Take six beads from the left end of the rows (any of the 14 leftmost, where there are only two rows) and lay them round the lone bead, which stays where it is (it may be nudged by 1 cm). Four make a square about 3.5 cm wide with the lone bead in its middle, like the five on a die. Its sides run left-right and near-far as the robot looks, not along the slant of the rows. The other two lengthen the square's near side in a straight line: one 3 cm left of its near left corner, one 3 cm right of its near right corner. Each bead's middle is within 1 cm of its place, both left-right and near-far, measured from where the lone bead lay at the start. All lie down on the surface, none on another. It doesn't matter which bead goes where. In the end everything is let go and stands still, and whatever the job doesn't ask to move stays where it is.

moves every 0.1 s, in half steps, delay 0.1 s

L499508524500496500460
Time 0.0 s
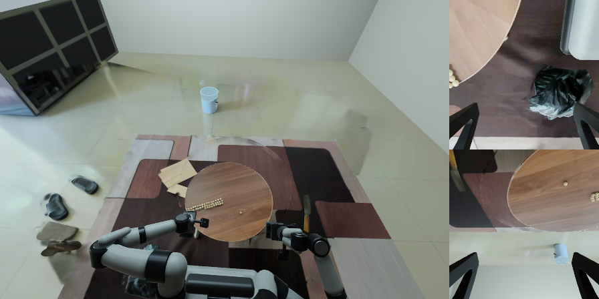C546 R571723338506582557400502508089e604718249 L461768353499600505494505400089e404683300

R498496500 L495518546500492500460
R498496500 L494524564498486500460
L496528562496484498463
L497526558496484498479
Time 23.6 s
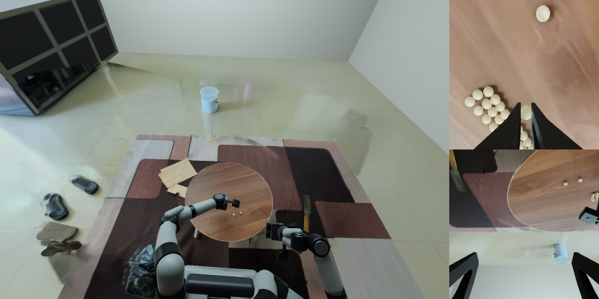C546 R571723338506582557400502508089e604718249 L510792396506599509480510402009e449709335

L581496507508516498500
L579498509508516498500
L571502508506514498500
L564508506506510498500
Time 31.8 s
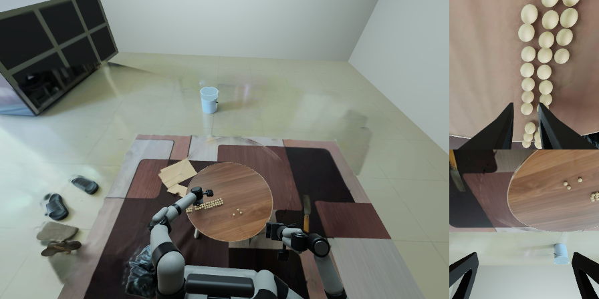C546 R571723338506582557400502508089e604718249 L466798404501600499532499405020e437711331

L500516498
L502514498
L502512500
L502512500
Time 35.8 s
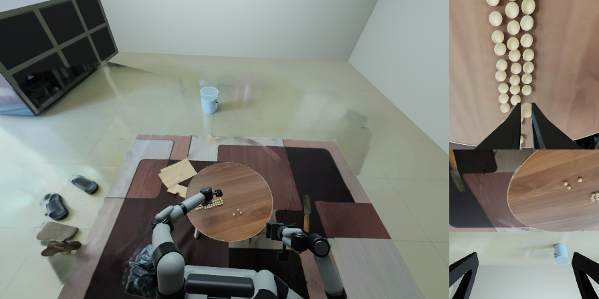C546 R571723338506582557400502508089e604718249 L483791400502600503533502406009e441710333

L554500493506502498500
L552500493506500498500
L560500490506500498500
L577500487506500496500
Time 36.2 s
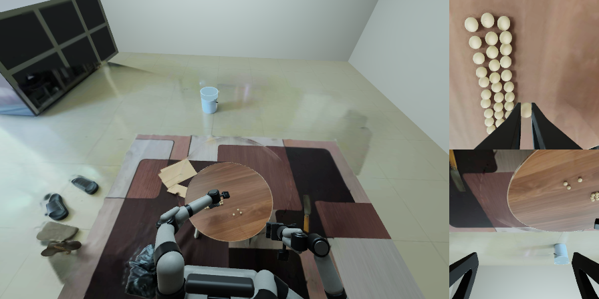C546 R571723338506582557400502508089e604718249 L494792398504600505533504406009e445713333

L560496494506502496500
L556496495508502498500
L556498495508498500500
L573500488508500498500
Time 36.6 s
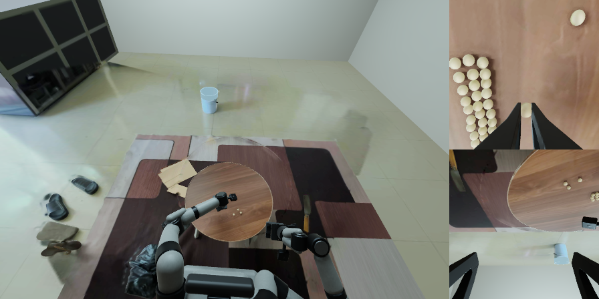C546 R571723338506582557400502508089e604718249 L506792394506600507532505405009e451717334

L556496497508502498500
L546498501508500498500
L548502501508496500500
L570504494508498498500
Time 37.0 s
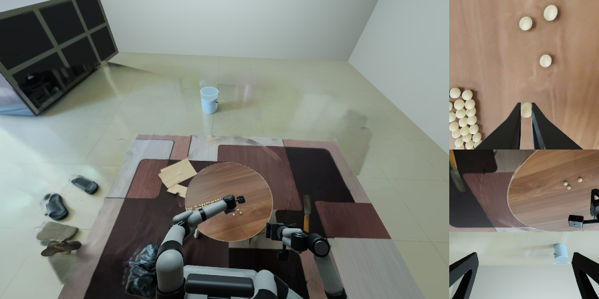C546 R571723338506582557400502508089e604718249 L518792391508599510531507405009e458720334

L550498497506500498500
L538502502
L530512504506496502500
L540512502506498500500
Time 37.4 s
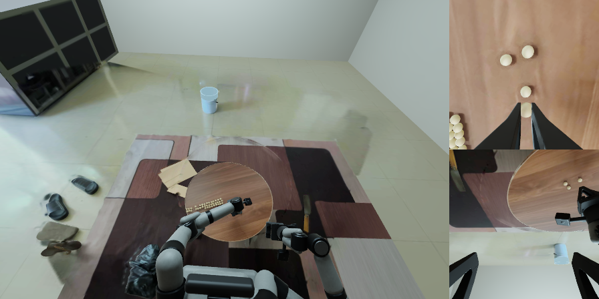C546 R571723338506582557400502508089e604718249 L529793389509599512532508405009e466722333

L528504500e524496501
L511510509e514494501
L501520512
L502524508
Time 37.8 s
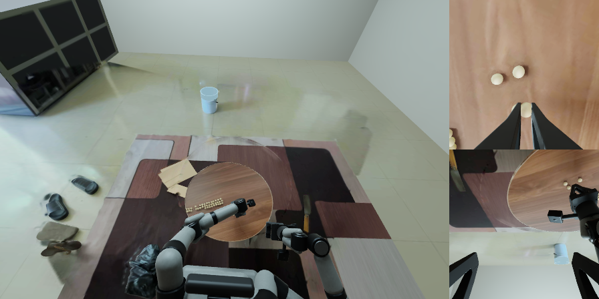C546 R571723338506582557400502508089e604718249 L534796388510599512532508406009e471723333

L508518506
L505508510
L501506510
L497508512506500502500
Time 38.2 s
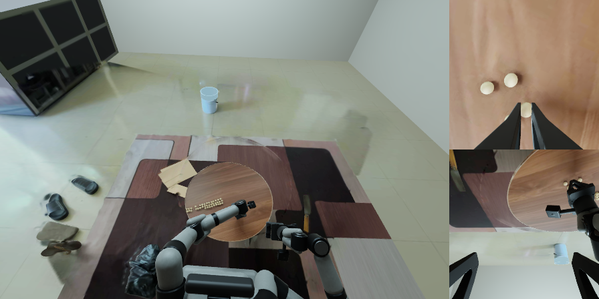C546 R571723338506582557400502508089e604718249 L535799387510599512532508406009e473724332

L497512510
L497512510
L497512510
L497508512
